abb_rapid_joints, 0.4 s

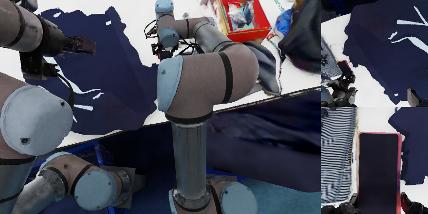R joints 101 -47 74 -117 -90 -5, 695 50 40, 0 0 -100, -29 96 0, 74. L joints 71 -126 111 -103 -82 -15, 377 277 439, 49 -3 -87, 2 100 -2, 88. Camera 64 1 819, 37 6 -93, 8 -100 -3
T_ROB_R: MoveAbsJ [101.3,-46.5,74.4,-117.0,-89.9,-5.0], vmax, fine, tool0;
T_ROB_R: g_MoveTo 73.6;
T_ROB_L: MoveAbsJ [71.2,-126.3,111.5,-103.3,-82.3,-14.9], vmax, fine, tool0;
T_ROB_L: g_MoveTo 87.6;

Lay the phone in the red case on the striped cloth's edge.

T_ROB_R: MoveAbsJ [101.3,-49.0,72.6,-113.1,-89.9,-4.9], vmax, fine, tool0;
T_ROB_R: g_MoveTo 33.7;
